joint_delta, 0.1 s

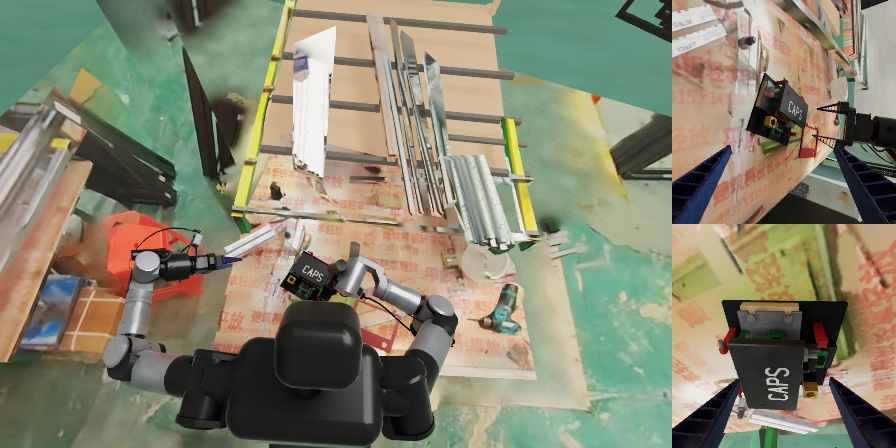R joints -50 -37 53 -108 -50 78 96, 352 -17 122, 15 23 -96, -90 44 -3, 89. L joints -11 64 -2 -74 124 75 105, 378 314 220, 35 -78 -52, -4 -56 83, 103. Camera 10 -49 1379, 42 1 -91, 5 -100 1

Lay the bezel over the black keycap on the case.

R521461531418509568530483 L500500500500500500500501
